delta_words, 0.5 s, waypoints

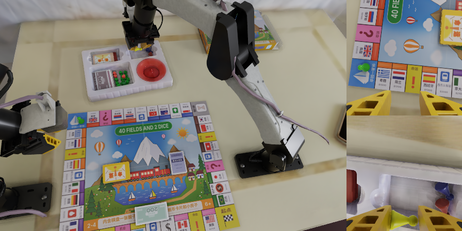R -75 502 515, -20 97 17, 91 12 40, 25. L -233 448 160, 47 87 13, 26 0 -97, 26. Camera 558, 9 89 45, 100 -10 0

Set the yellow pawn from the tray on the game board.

R up 10 near 1 tipleft 1 close 5 L right 0 tipaway 0 close 1
